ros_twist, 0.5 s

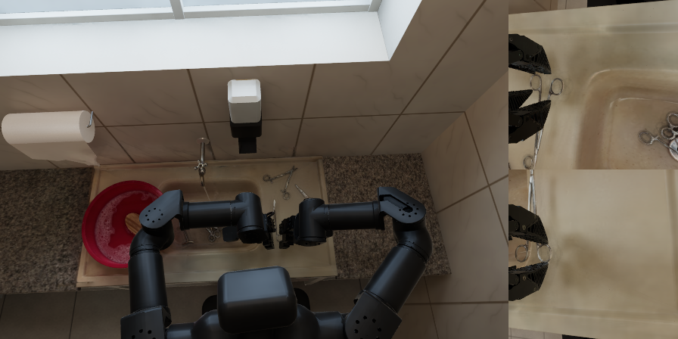R 309 -117 57, 3 21 -98, -99 11 -1, 29. L 315 -76 71, 2 -21 -98, 100 7 1, 41. Camera 70 -10 1346, 38 -2 -92, -8 -100 -1

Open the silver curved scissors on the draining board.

right_twist: {linear: {x: 0.000, y: 0.000, z: 0.000}, angular: {x: 0.00, y: 0.00, z: 0.00}}
right_gripper: {position: 0.000}
left_twist: {linear: {x: 0.001, y: 0.003, z: -0.035}, angular: {x: 0.01, y: 0.01, z: 0.00}}
left_gripper: {position: 0.000}
